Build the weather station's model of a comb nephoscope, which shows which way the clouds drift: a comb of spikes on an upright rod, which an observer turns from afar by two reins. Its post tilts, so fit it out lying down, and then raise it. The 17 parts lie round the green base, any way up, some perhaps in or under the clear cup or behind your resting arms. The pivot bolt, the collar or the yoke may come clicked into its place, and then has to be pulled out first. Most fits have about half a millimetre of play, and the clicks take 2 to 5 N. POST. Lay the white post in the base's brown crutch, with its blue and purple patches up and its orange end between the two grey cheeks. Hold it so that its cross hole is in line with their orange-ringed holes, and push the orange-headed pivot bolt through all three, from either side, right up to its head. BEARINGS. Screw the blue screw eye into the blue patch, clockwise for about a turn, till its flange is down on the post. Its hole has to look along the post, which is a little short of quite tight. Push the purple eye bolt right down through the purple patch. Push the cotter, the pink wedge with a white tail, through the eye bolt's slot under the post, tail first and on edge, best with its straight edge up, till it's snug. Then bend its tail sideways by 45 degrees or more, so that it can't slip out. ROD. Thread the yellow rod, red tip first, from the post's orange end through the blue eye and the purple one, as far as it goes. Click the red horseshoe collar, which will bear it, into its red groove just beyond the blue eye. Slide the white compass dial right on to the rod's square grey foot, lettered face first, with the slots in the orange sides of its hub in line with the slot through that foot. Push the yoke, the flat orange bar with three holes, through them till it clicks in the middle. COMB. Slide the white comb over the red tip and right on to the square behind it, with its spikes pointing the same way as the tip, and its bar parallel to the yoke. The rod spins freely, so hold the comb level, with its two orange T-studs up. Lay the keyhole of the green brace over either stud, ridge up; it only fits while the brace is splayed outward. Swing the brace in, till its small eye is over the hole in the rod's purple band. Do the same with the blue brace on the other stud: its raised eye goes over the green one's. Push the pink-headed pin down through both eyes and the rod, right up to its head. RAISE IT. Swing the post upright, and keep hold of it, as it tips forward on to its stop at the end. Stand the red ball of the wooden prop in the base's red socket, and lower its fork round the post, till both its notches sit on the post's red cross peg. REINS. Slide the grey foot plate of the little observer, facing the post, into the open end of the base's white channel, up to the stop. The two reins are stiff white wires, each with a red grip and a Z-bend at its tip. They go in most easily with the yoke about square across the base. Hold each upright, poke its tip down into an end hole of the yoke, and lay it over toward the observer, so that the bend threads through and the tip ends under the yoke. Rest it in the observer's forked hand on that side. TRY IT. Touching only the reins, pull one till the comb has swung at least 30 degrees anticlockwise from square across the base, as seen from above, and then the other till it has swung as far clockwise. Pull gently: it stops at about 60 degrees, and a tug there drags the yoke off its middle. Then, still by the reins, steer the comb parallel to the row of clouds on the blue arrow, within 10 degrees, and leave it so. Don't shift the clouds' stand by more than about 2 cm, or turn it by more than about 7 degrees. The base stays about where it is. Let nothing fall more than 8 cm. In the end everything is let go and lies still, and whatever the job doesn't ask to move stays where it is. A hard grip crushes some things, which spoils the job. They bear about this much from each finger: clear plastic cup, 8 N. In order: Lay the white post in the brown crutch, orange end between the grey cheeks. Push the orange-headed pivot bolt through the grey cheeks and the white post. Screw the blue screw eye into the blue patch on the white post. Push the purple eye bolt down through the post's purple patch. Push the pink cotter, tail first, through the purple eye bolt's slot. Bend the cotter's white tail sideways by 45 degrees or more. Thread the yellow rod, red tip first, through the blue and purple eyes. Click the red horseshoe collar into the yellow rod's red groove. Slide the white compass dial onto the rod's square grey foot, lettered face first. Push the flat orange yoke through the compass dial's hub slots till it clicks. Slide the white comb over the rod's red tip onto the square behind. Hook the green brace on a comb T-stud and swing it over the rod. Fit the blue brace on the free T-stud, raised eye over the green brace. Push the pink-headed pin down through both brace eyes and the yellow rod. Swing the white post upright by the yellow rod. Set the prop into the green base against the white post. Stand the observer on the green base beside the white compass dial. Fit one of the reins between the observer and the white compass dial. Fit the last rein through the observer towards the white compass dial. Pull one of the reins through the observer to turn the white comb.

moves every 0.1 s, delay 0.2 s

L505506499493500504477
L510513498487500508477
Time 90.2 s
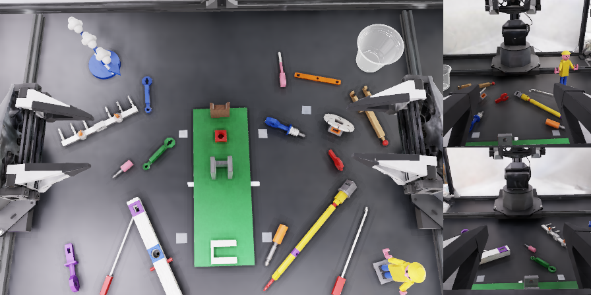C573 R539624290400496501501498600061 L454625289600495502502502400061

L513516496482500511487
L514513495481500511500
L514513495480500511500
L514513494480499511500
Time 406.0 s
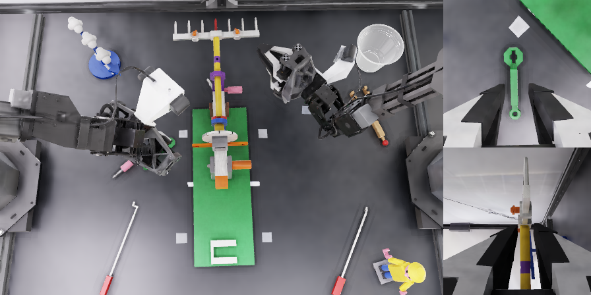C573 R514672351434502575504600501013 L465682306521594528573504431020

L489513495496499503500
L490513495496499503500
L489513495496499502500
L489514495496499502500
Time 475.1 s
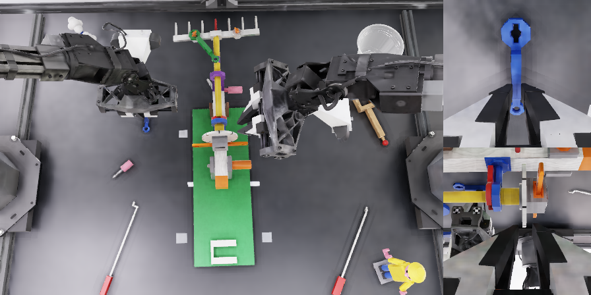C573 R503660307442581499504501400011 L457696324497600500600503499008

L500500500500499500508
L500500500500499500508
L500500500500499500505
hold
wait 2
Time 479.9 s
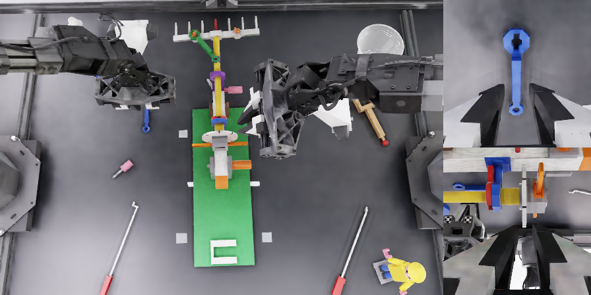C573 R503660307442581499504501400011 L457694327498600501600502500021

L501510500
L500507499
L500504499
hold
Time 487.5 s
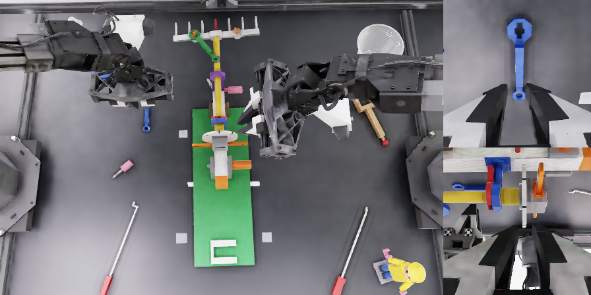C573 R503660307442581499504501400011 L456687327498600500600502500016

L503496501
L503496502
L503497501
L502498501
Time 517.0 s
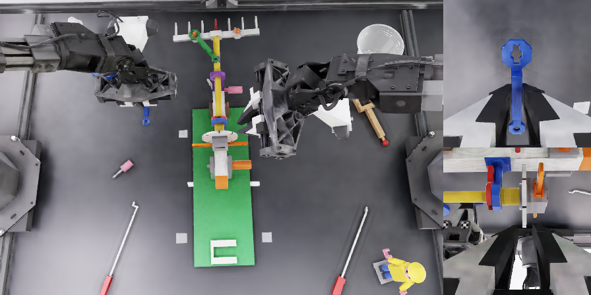C573 R503660307442581499504501400011 L458691328501600502600499500008

L495514496
L495514496
L495513496
L495510496
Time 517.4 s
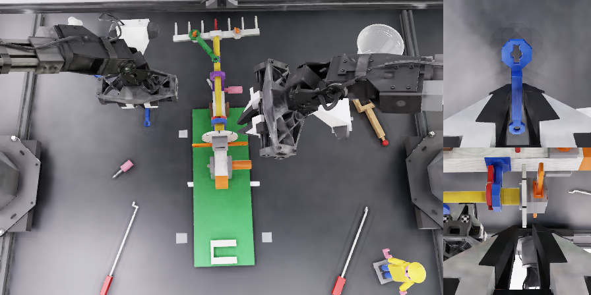C573 R503660307442581499504501400011 L459694328501600502600499500008

L494509496
L494508496
L495508496
L495507496
L496505497
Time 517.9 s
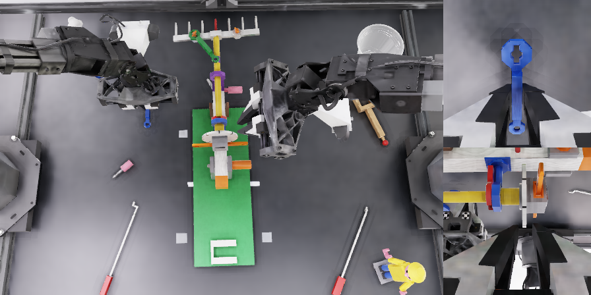C573 R503660307442581499504501400011 L458695328500600502600500500008

L498503498
L499502499
hold
hold
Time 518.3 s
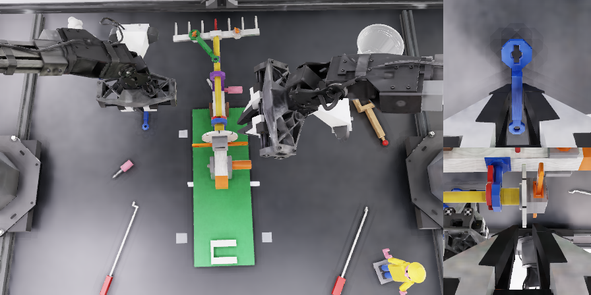C573 R503660307442581499504501400011 L457696327499600501600501500008

hold
hold
L500500500501500500514
hold
L500500500500500500496
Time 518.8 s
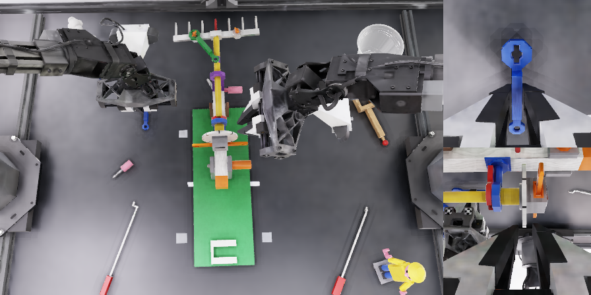C573 R503660307442581499504501400011 L457697327499600501600501500009

L500499499500500500490
hold
hold
hold
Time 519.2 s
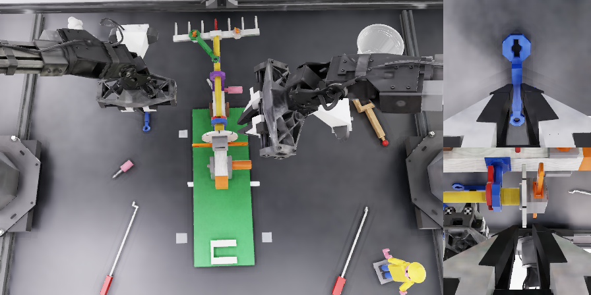C573 R503660307442581499504501400011 L457697327499600501600501500007

hold
L500500499500501500510
L500500499500501500510
L500500500500500500506
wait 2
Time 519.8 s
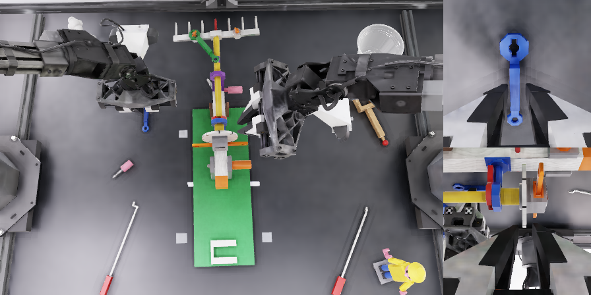C573 R503660307442581499504501400011 L457697327499600501600501500016

hold
L500494501
L500489500
L502482500
L503477502
L504472503
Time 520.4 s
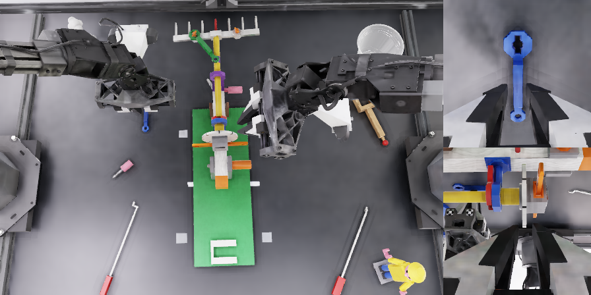C573 R503660307442581499504501400011 L456695327497600500600503500016

L504469503
L505477503
L505487502
L504493503
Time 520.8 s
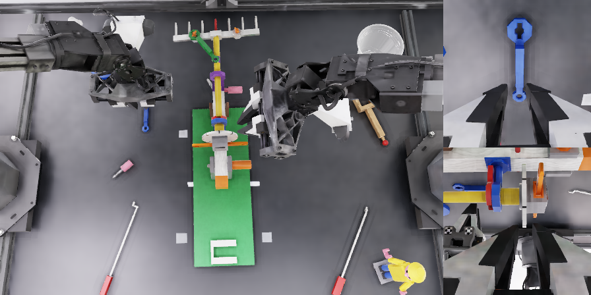C573 R503660307442581499504501400011 L456688326497600500600503500016

L505494503
L505494503
L505494503
L504496502
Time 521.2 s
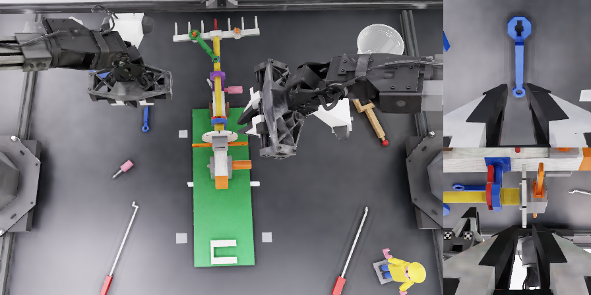C573 R503660307442581499504501400011 L456687327497600500600503500016

L502497501
hold
hold
hold
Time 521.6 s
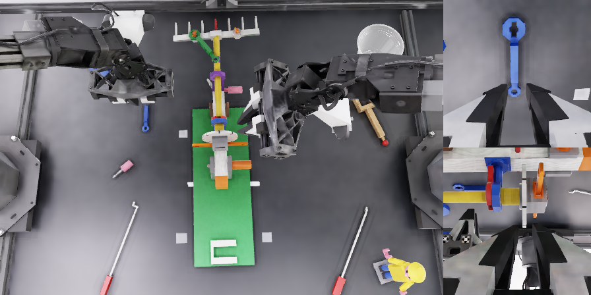C573 R503660307442581499504501400011 L457686327499600501600501500016

hold
L499503501500500500506
L498506500500500500506
L497508500
L497508499
L495507499
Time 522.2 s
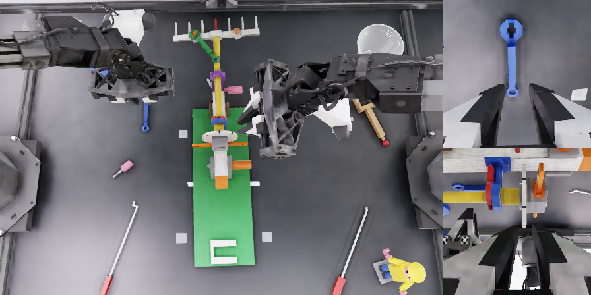C573 R503660307442581499504501400011 L458685327500600502600500500021

L495507498
L495507498
L495507498
L495507498
L496506499
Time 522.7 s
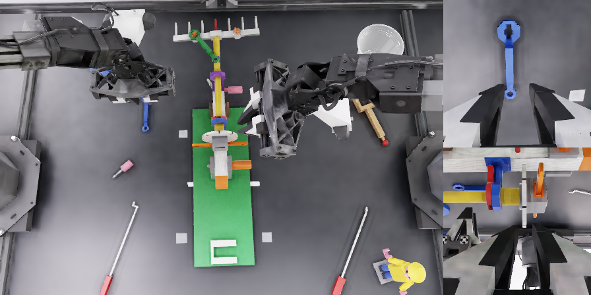C573 R503660307442581499504501400011 L458686328500600502600500500022

L497504500
L498502500
hold
hold
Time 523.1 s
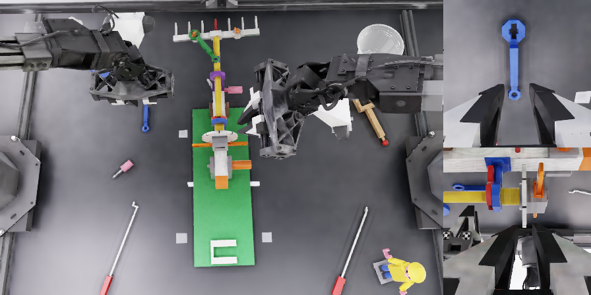C573 R503660307442581499504501400011 L457687327499600501600501500022

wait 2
L500510501
L500521501
L499526501
L499524501
L499518501
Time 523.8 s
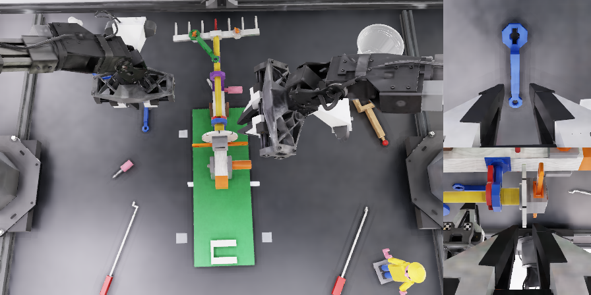C573 R503660307442581499504501400011 L457692327499600501600501500022

L499514500
L500509501
L500507501
L500503501
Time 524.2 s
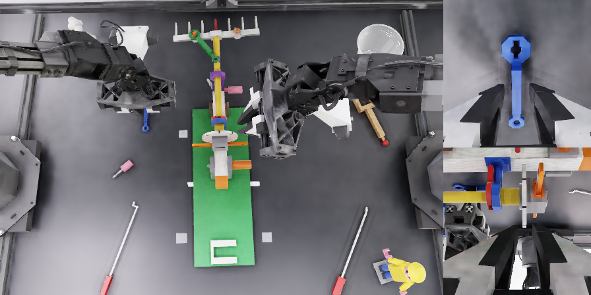C573 R503660307442581499504501400011 L457698327499600501600501500022

hold
hold
hold
L499500500500499500478
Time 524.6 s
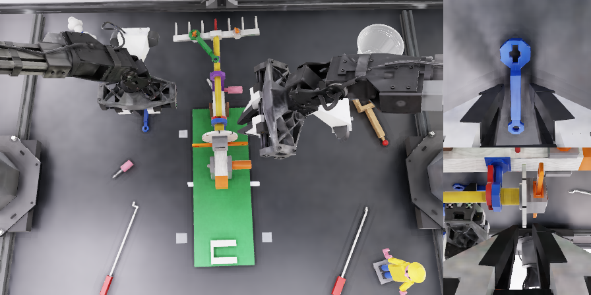C573 R503660307442581499504501400011 L457699327499600501600501500022

L499500500500499500478
L500500500500499500491
L500500500500500500493
L500500500500500500493
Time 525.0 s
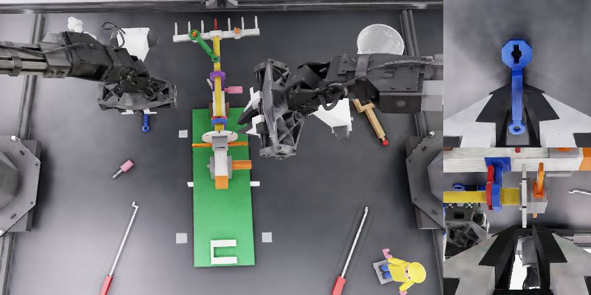C573 R503660307442581499504501400011 L457699327499600501600501500008

L500500500500500500493
L500494500
L500486500
L500478501
L503472502
L505470503
L506472502
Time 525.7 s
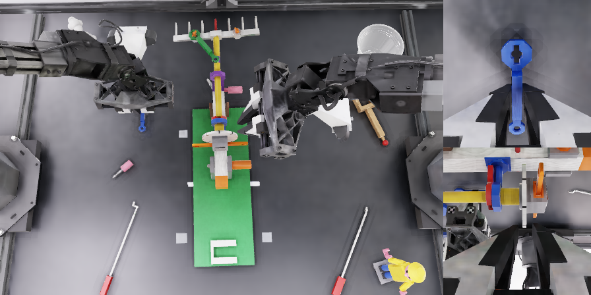C573 R503660307442581499504501400011 L455696327497600500600503500008

L506480503
L506487503
L506491502
L506492502
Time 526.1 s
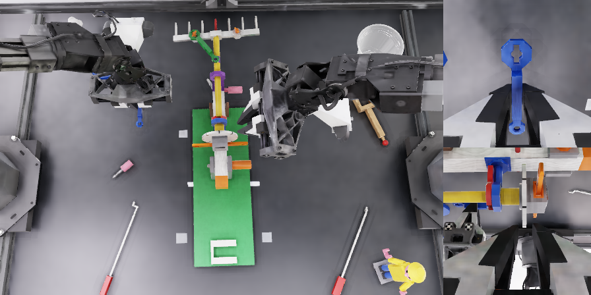C573 R503660307442581499504501400011 L455690327497600500600503500008

L506492502
L504494502
L502497500
L502499500
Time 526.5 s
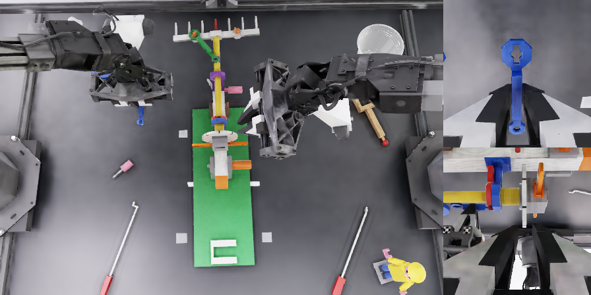C573 R503660307442581499504501400011 L456689327498600500600502500008

L502499500
hold
hold
hold
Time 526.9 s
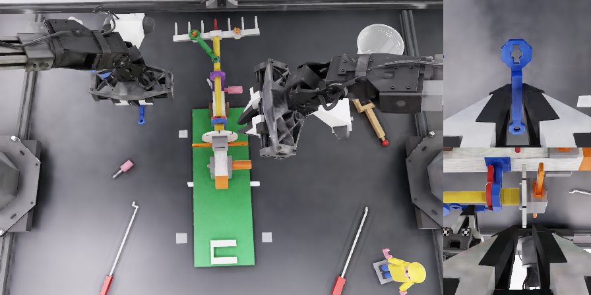C573 R503660307442581499504501400011 L457688327499600501600501500008

L500506500
L501512499
L501515499
L499517497
L497516496
L496516496
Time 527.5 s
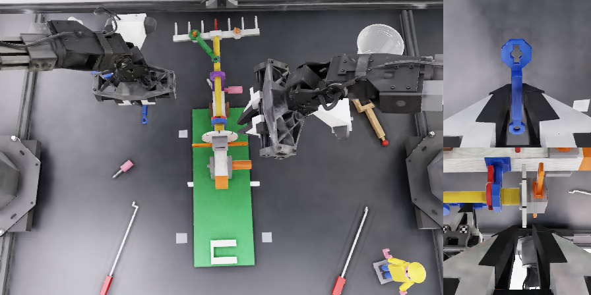C573 R503660307442581499504501400011 L458690328500600502600500500008

L496516496
L495513495
L495513495
L495514495
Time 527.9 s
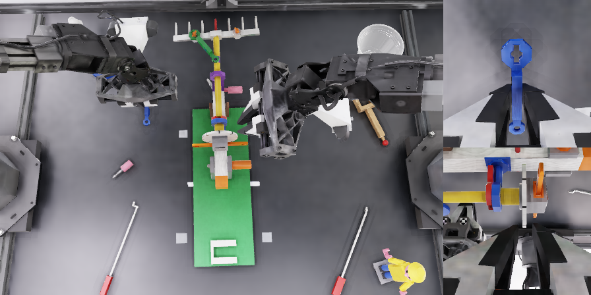C573 R503660307442581499504501400011 L458693328501600502600499501008

L495513495
L495510495
L495509496
L496508496
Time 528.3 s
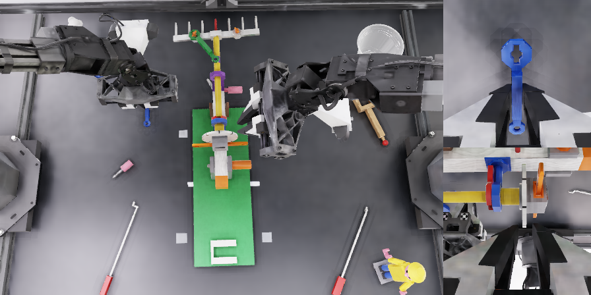C573 R503660307442581499504501400011 L458694328501600502600499501008

L495507495
L497505496
L498503497
L499502499
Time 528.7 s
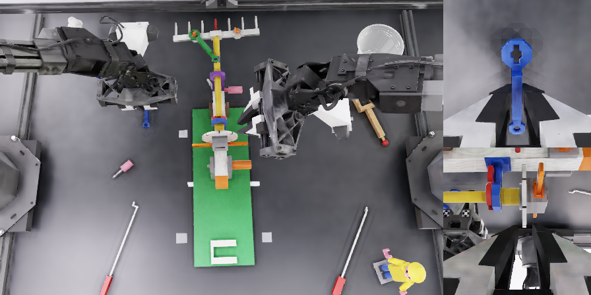C573 R503660307442581499504501400011 L457696328499600501600501501008

hold
hold
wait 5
L499500500501501500514
hold
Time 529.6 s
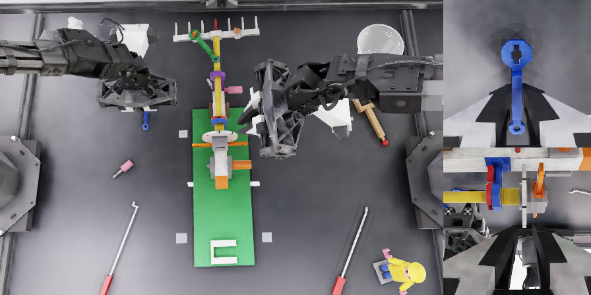C573 R503660307442581499504501400011 L457696327499600501600501500008

L500500500500501500496
L501499500500500500490
hold
hold
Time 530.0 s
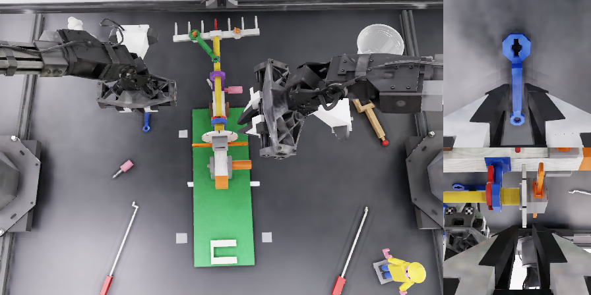C573 R503660307442581499504501400011 L457697327498600501600502500010

L501499501
hold
L501500501500500499510
L500500500500500500510
L500500500500500500506
hold
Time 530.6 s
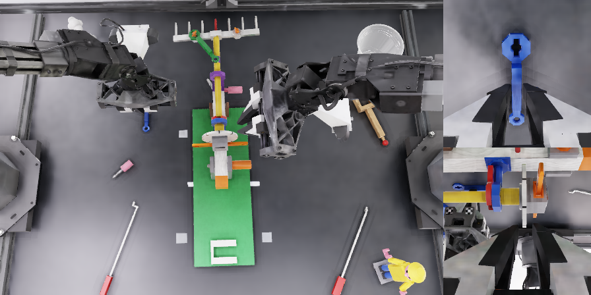C573 R503660307442581499504501400011 L457697327498600501600502499013

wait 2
L500493500
L500488500500499500500
L502481501
L503477502
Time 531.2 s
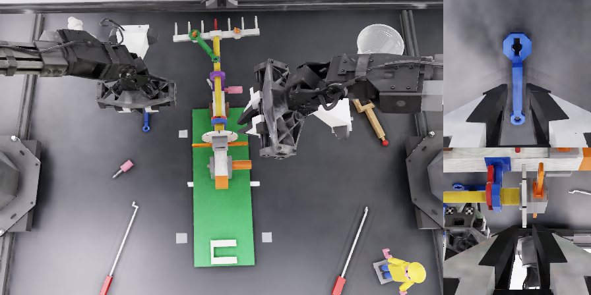C573 R503660307442581499504501400011 L457696327498600501600502499016

L503472502
L503469502
L502478501
L503488502
